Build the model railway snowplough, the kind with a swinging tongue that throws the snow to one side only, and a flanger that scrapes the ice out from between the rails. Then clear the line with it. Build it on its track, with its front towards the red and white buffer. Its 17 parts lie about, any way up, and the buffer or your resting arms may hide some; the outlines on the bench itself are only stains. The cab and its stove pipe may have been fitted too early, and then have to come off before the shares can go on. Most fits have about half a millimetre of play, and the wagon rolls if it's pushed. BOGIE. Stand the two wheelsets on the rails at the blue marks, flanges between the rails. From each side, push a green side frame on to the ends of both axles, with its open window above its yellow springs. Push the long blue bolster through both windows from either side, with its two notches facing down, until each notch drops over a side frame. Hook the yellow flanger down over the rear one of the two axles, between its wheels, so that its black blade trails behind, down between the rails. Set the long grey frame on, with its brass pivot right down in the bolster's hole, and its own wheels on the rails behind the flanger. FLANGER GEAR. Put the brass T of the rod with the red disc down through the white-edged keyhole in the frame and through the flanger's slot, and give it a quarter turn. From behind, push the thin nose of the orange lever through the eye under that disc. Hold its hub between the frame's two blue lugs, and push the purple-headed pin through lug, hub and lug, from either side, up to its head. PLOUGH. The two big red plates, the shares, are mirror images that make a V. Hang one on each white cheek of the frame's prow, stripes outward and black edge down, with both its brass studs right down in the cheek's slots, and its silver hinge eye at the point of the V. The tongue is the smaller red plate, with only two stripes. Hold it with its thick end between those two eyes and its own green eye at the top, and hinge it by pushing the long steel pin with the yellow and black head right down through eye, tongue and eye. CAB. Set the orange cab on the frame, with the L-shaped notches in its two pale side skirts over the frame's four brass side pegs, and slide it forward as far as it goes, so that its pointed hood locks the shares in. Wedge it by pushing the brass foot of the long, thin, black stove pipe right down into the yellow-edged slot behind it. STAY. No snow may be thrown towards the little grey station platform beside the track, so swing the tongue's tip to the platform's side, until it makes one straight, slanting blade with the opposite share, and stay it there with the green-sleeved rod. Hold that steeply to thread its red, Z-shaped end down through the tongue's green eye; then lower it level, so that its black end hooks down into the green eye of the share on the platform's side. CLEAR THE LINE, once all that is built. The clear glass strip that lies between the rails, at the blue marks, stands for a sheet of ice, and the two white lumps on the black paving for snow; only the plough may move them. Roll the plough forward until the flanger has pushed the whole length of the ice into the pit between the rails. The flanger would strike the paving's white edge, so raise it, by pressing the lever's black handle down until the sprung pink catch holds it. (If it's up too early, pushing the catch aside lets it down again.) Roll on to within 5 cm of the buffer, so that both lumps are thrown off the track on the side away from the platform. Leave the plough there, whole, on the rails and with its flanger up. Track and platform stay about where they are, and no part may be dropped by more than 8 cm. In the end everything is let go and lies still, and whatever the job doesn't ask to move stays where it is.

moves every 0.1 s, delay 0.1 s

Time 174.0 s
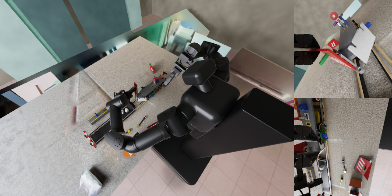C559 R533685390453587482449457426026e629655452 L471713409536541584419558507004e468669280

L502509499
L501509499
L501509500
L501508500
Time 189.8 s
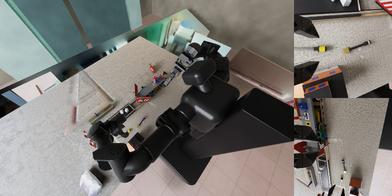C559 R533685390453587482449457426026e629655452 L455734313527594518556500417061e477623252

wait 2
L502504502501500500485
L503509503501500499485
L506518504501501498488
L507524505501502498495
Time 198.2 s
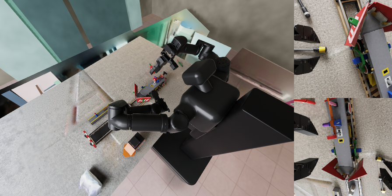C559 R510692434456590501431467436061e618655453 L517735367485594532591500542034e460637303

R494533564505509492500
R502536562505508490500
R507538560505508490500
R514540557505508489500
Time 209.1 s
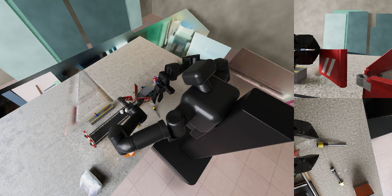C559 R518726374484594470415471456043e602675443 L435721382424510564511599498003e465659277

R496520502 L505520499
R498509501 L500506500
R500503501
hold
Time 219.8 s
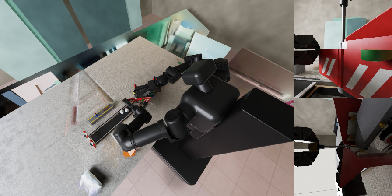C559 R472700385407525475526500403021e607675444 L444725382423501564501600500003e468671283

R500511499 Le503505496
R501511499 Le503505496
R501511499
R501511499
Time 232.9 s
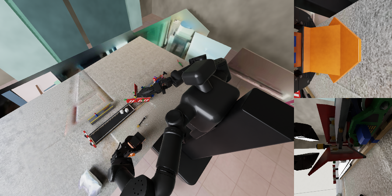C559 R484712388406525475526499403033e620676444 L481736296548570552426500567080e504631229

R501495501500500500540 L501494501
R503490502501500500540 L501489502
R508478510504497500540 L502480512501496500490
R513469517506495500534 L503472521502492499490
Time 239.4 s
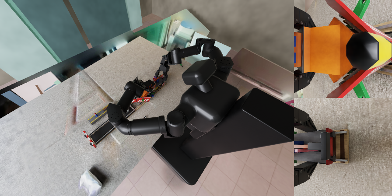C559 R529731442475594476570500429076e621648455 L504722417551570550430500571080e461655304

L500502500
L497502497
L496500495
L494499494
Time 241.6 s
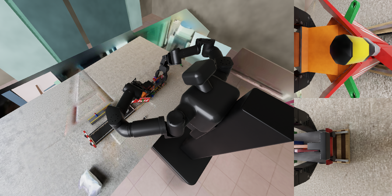C559 R529731441475594476571501429076e621648455 L501723413551570550430500571080e461655301

R502501502 L497498498
R502501502 L497498498
R502501503 L497498499
R503501503 L497498499
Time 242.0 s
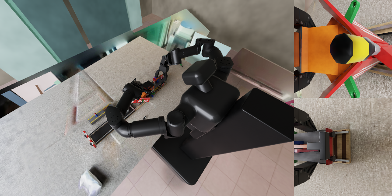C559 R529731441475594476571501429076e621648455 L501723413551570550430500571080e461655300

R503501503 L497498499
R503501503 L497498499
R503501503 L497498499
R503501503 L497498499
R503501503 L497498499
R503501503 L497498499
R503501503 L497498499
R503501503 L497498499
R503501503 L497498499
R503501503500501500518 L497498499500500500514
R503500503500501500518 L497498499500500500514
R502500503500500499514 L499497500500500500511
R500499501500500500506 L502497501500500500505
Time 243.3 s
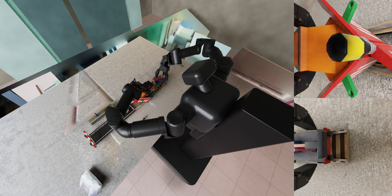C559 R530731442475594476570500429090e621648455 L499723412551570550430500571090e461654300

R498499501 L502497501
R499498500 L501498502
L500498502
hold
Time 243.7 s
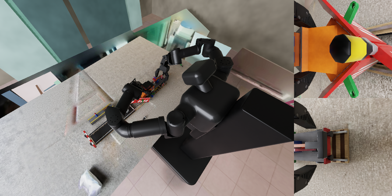C559 R530731442475594476570501429093e621648455 L500723412551570550430500571093e461654300

hold
hold
hold
R501495501500500500487 L497496497
R502490503500500500487 L494492494
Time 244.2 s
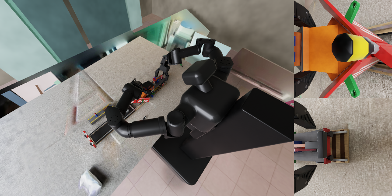C559 R530731442475594476570500429092e622647455 L500722412551570550430500571093e461654299

R505479506500500500490 L488484487
R507470508 L484478483
R507466510 L481474483
R507466510 L482474483
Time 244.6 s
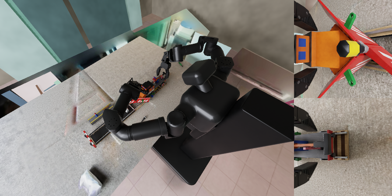C559 R532722444476594475571499429081e625644455 L494716407551570550430501571093e460650294

R507466510 L482474482
R507466509 L481474481
R511463496499500502500 L471477478500496500500
R516460483497500504500 L461480474500491500500
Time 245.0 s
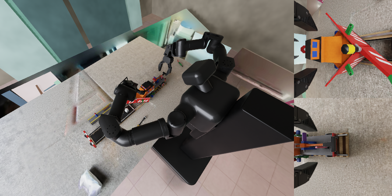C559 R536708446476594474570499429081e630639455 L486705399550570550429501570093e461646285

R512463462492497510500 L459488475500488500500
R507467447488495515500 L463495478500488501500
R497475440490492517500 L474500485500491500500
R487481439493490518500 L484501491500494500500
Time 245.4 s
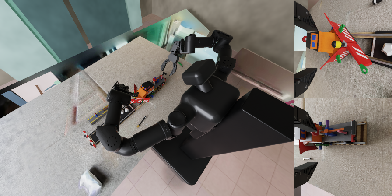C559 R540693428463584461574502433081e641636452 L470701390542570558419500558093e464643273

R479486437498488515500 L493501496
R474490439502489513500 L498501498
R469497436504489509500
R469505437505491504500e432516512
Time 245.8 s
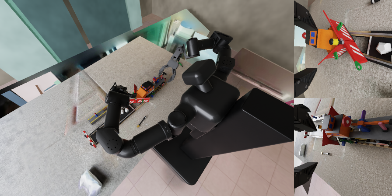C559 R529688403452574454581518444081e637638452 L467701389539570559417500555093e464643271

R469514437506494500500e414520506
R469522436504496497500
R472531440503498494500
R474538444503501491500
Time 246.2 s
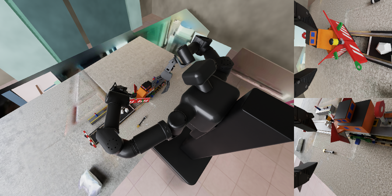C559 R516695380455578458584522450081e604645453 L467701389539570559417500555093e464643271

R477545448501503488500
R477549450500504488500e438516461
R479554458499505488500e453509465
R479555469500505488500
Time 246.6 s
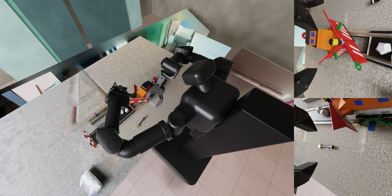C559 R505713360465585461583510446081e575654440 L467701389539570559417500555093e464643271

R482549480500504491500
R485542487499503495500
R490529495500502497500e491497492
R495519498e493492496
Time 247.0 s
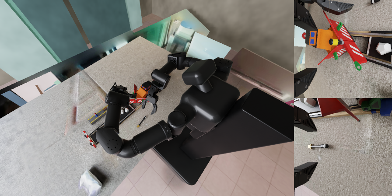C559 R498731352472588462581500441081e565658430 L467701389539570559417500555093e464643271

R495508503
R499503501
hold
hold
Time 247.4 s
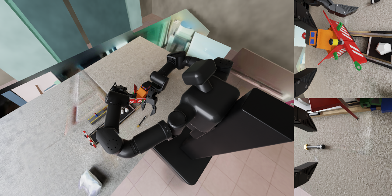C559 R497734353472589463581500441081e564656429 L467701389539570559417500555093e464643271

R498505497500500500460
R496509495500500500460
R495517492499499500469
R494523489499499500487
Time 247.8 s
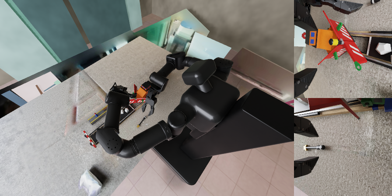C559 R495736351472588462581501441049e563657428 L467701389539570559417500555093e464643271

R497523490
R498518491
R498514494
R498512494
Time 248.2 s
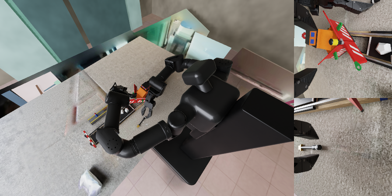C559 R493744348472588462581500441041e562660424 L467701389539570559417500555093e464643271

R499507496
R501503498
hold
hold
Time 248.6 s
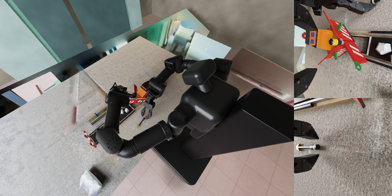C559 R493746347472588462581500441041e561661423 L467701389539570559417500555093e464643271

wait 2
R500501499500500500460
R500501499500500500460
R500501499500500500470
R500501500500500500486
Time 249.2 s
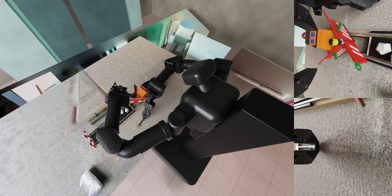C559 R493746347472588462581500441015e561662423 L467701389539570559417500555093e464643271

R500500500500500500486
R500500500500500500486
L500497495
L500495491500499500500
R500494500 L500492479501496500500
R500488500 L500489469501494501500
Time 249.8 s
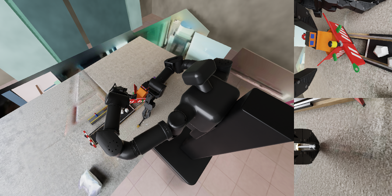C559 R493746347472588462581500441015e561661423 L468700385539570559416501554093e466643267

R497471502496501501490 L500490456500491501500
R495458504492502502490 L504491450501490501500
R490444515476508504490 L503494453501491501500
R487435521462512507490 L504495461500493501500
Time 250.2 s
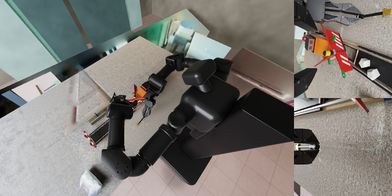C559 R493733347470583452580494440015e566660429 L468698366531570564409501542093e477641249

R489442537458522506490 L503495476501496501500
R494447536456527503490 L501497486501497500500
R500457541459532500490 L501498495
R503463544462535498490
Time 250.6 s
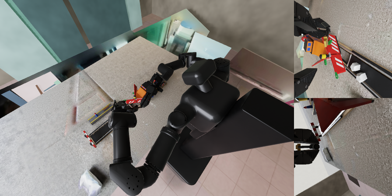C559 R488708359444540428560459431015e596670443 L469697356526570566407501536093e486640240

R510470545464537494490
R514476547465538491490
R518480547466537489490
R520483546466536486490
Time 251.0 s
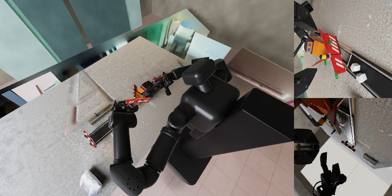C559 R490695380411514456516420442015e627680440 L469696356526570566407501536093e487640239

R522484545465533484490e545510478
R523484543463531483490e533511477
R521485543460526480490
R520484539458520480490
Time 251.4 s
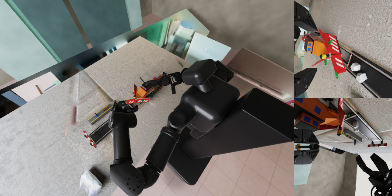C559 R498690400404527493474404495015e643684433 L469696356526570566407501536093e487640239

R516481539459515480490
R513481536458510480490e479515495
R509480537457505480490e464519496
R505481536456502480490
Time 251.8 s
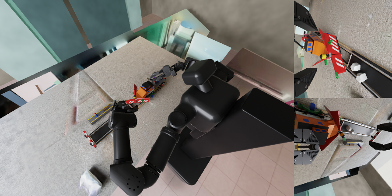C559 R506688413417553482447437557015e639687431 L469696356526570566407501536093e487640239

R502490534457498479490
R498495529458494481490
R496511522467495486490
R494524516477496490490
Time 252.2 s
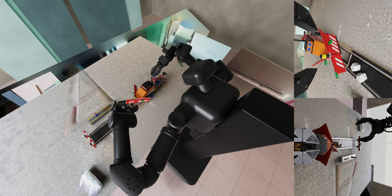C559 R509688423438553442432499573015e622689434 L469696356526570566407501536093e487640239

R497524505487496494490
R497516502495499498490
R498506500
R500502499
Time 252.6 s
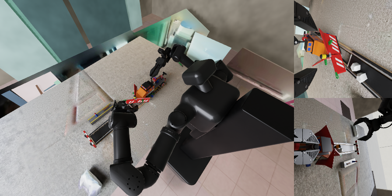C559 R507696425444547432430517569015e618689434 L469696356526570566407501536093e487640239

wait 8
R499501501
R498503501
R498505499
R497506497
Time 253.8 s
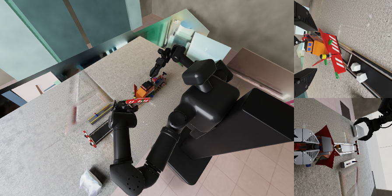C559 R507697425444547432430517569015e618689434 L469696356526570566407501536093e487640239

R497508497
R498510498
R499507499
R499504499
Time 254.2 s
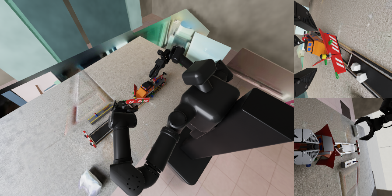C559 R506699424444546432430516569015e618690433 L469696356526570566407501536093e487640239

R500503500
R500503500
R500503500
R500503500
R500503500
R500503500
R500503500
R500503500
R500503500
R500503500
R500503500
R500502500
R500500500
R499500501501500500490
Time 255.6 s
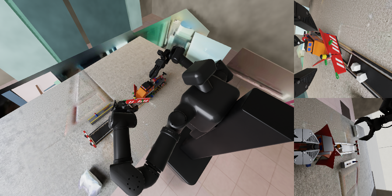C559 R506699424444546432430516569015e618690433 L469696356526570566407501536093e487640239

R497501502502500500490
R500501500505500503490
R504502497507501505490
R505501497507501505490
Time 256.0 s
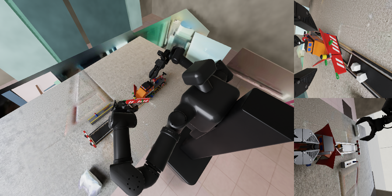C559 R506700423443548433429512569015e619691432 L469696356526570566407501536093e487640239

R505501498505500504490
R505501498504500504490
R505501497505501503490
R503500499503501502490
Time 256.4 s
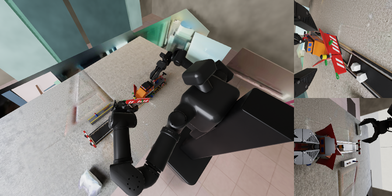C559 R508701422440549437429503570015e623693430 L469696356526570566407501536093e487640239

R502498500
R501498501
R500497501
R500497501
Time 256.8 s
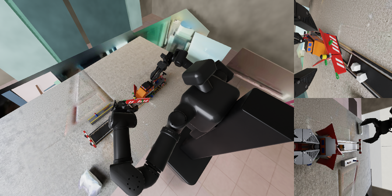C559 R508701421439549438429501571015e625693429 L469696356526570566407500536093e487640239

R500497501
R500497501
R500497501
R500498501
hold
R500501500
R501503499501500500490
R501505499
